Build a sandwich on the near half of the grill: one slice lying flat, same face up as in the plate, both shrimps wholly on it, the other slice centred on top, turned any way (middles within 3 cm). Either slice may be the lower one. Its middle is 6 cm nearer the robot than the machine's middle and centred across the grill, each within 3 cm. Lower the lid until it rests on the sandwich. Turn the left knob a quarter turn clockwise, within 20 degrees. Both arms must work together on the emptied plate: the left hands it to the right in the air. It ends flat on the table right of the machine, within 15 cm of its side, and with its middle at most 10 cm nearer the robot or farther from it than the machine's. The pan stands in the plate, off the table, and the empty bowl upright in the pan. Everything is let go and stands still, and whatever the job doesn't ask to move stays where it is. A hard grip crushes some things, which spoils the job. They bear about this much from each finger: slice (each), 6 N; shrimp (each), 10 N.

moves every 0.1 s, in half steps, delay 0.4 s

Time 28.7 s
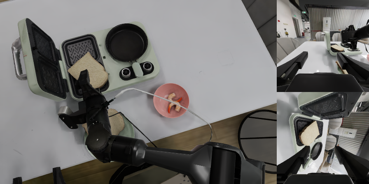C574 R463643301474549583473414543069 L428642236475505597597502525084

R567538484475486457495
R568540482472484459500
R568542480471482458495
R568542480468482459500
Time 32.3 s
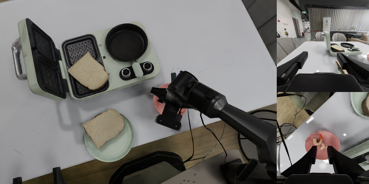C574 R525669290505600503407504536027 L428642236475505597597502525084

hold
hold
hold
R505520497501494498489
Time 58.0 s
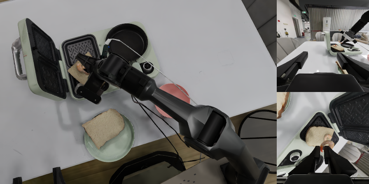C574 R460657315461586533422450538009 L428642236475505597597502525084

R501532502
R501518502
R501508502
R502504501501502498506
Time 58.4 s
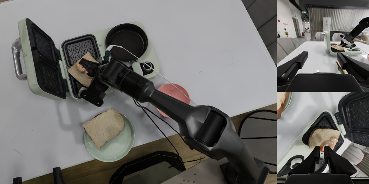C574 R461664315462587533422451539009 L428642236475505597597502525084

R502504501501502498506
R502504501
R502504501
hold
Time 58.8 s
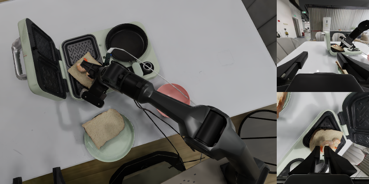C574 R461666315462587533422451539011 L428642236475505597597502525084

hold
hold
hold
R506484493
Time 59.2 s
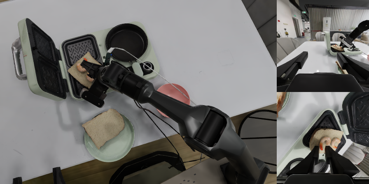C574 R461666315463586533422451539014 L428642236475505597597502525084

R514466489
R519442485
R520420481
R520412473496500499500
R521410464494502498500
R520446445487504496500
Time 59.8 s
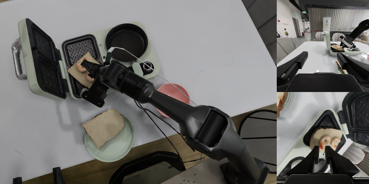C574 R462663315463587534422452539014 L428642236475505597597502525084

R518484432480508496500
R515516425476512495500
R516532423475514493500
R516536423475514493500
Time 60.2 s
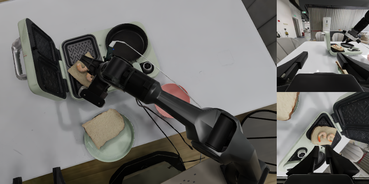C574 R465650311464587533422453541014 L428642236475505597597502525084

R518534424477514493500
R519534422477514493500
R516534423479514494500
R514536425479514492500
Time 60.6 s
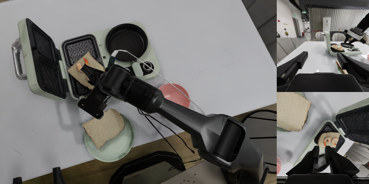C574 R467653299469591526424460552014 L428642236475505597597502525084

R514536425479514492500
R515538425479514492500
R518538424479514492500
R515538425482514491505
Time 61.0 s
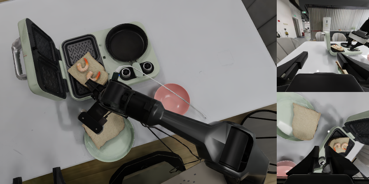C574 R470658288474595519428468561014 L428642236475505597597502525084

R515538425482514489505
R518540424482514489500
R520540423482514489500
R519540426485512487500
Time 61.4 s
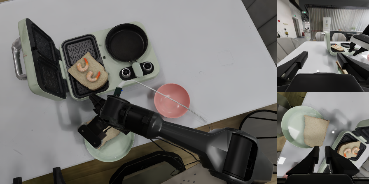C574 R472663276478597512432476569017 L428642236475505597597502525084

R517536436487512488500
R518532447487510488500
R517524463490506491500
R515522469490504491500
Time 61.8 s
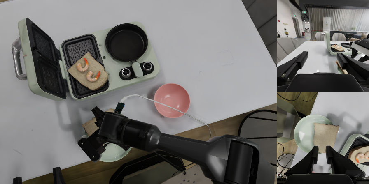C574 R473667265483598508436483575019 L428642236475505597597502525084

R515522469492504491500
R515522469493504490500
R515522469493504490500
R517522472493504490500
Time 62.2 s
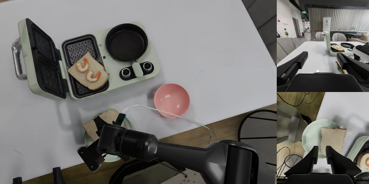C574 R474670260485599505439487578019 L428642236475505597597502525084

R519524472493504490500
R519524472493502490500
R516520475493502490500
R514516481493502490500
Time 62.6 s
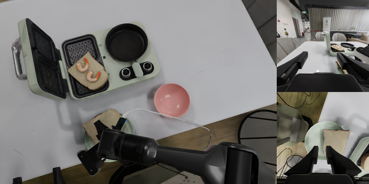C574 R474671257486599505441488580019 L428642236475505597597502525084

R515516486495500490500
R514516487495500490500
R515516490495500490500
R516516488495500490500
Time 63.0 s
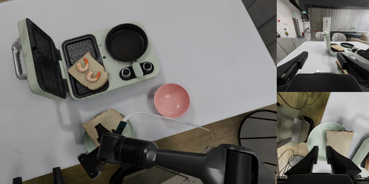C574 R475672254487599504442489581019 L428642236475505597597502525084

R515514490495500490500
R512512493496500493500
R509510496497500495500
R505506497
R504504499
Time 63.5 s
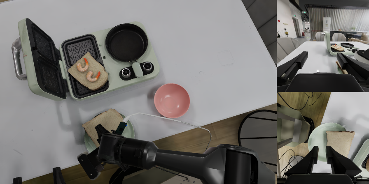C574 R475672253488599502442491581019 L428642236475505597597502525084

hold
hold
hold
hold
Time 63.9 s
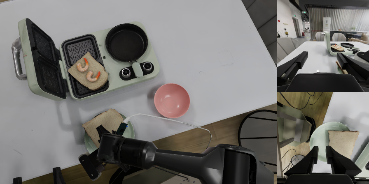C574 R476673253490599501442493581019 L428642236475505597597502525084

R499518502500498500500 L504506507492504512500
R501538502500496500500 L506510514484508525500
R499550502 L506516521477510535500
R495552503501494502500 L506516523475510543500
R491546504 L510510524477514543495
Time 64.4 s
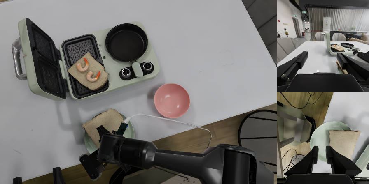C574 R477674253491600501442494581019 L428642236475505597597503524084

R490540505 L516504525481516544495
R490524505 L517500528483518543495
R493512504 L514498529483518543500
R491502508501500502540 L514496529485520544500
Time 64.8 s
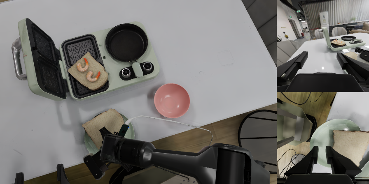C574 R478683252493600500440495580019 L429646239478514597595524518082

R488500511501500502540 L514496529486520542500
R488498513501500502528 L514494529486522542500
R490500514501500502509 L514496531486522540500
R490500514 L514496531488524540494
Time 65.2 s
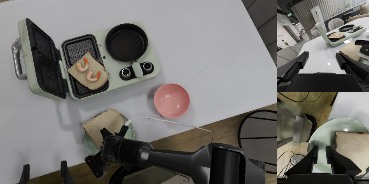C574 R478686252492600500440495580034 L431649243483522596588547505078

R489500516 L513498533489524538494
R490500512500498500492 L511498532489526538495
R493498510502498501492 L511498534489526536500
R500466508 L509498532491526533500
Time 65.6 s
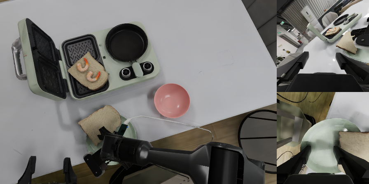C574 R476686253491600501440494580062 L433651246489529595575565489075

R504434507501502502500 L510498530492524527500
R505424506 L505496524496518520500
R509428513500518506500 L505500526496518522494
R515442519502534507500 L502502530494520527494
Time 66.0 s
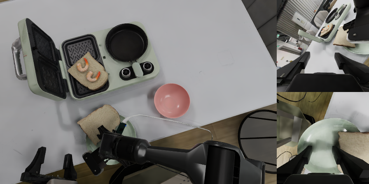C574 R476686254492600501440494580055 L436653251496535594555579473070

R520454523502546509500 L501502534494524529495
R526460524502550509500 L503502534494528529500
R529462529502550509500 L505502535496530528500
R528462531502550509500 L505504535496532528500
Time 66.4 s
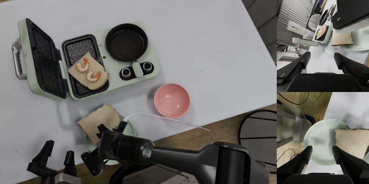C574 R477676255490600501446493584055 L438655254504540592539584462065

R526464533503548511500 L502504536499532525494
R526464533502548513500 L500504535499532525494
R524464532502548515495 L500502535502534523495
R522464533504550516495 L500502535502534521500
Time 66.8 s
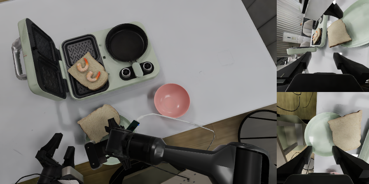C574 R482671257488599504471493595055 L441658259516547587517586451063

R520466533503550518500 L500502535505536520500
R517466534503548518500 L501502534505536518500
R517466534503548518500 L501500534508536517495
R517466536503548520500 L501500534510536517495
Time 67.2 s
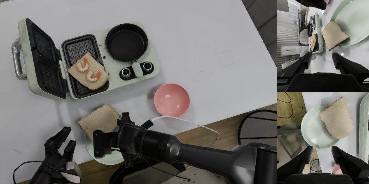C574 R487665260486599507499493600051 L444660263530551580494585448056

R517468536503548520500 L495496526509522513500
R517468536505548520500 L491490518507506506500
R515468536505546520500 L488488513505496504500
R515468536504546522500 L488486513506492502500
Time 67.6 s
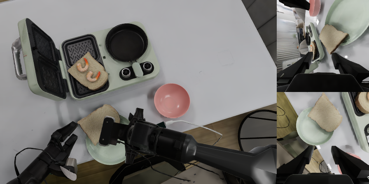C574 R492660264482598511527494596051 L446663268546553571474585453051

R515468536502546523495 L486486513506492502500
R514468537502546523495 L486486513506492502500
R514468537503546524500 L488488513504492501500
R514468537503546524500 L489490509504492501500
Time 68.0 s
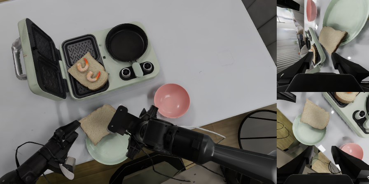C574 R496656267478596516552497585051 L447663268549554568469584456051

R512470537503544524500 L492492506502494501500
R512470539503544524500 L493496502
R512470539503544524500
R512468539503544526500
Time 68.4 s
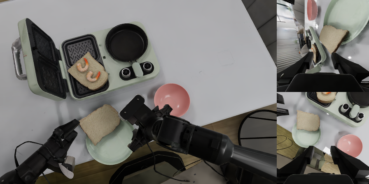C574 R501651270474594521573505568046 L446662269548553570470585457051

R511468541503544526500
R511468541503542526500
R503478534505528520500
R499480533507524519495
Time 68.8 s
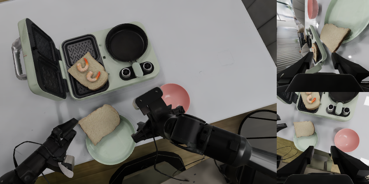C574 R505646273471592526587514547046 L445662270547552571470585457051

R499480533507524519495
R499478533507524519500
R494482529506516514500
R492486529507512512500
